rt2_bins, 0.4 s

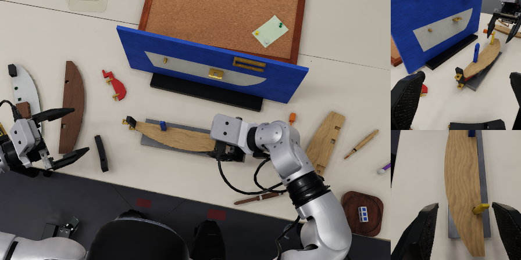R 297 -52 79, 0 71 -71, 100 0 0, 54. L 244 216 160, 59 -78 -21, -80 -60 0, 81. Camera 82 -54 940, 26 5 -96, 20 -98 0

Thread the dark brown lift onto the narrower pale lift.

0 128 128 128 128 128 128 83 128 128 128 128 128 128 0
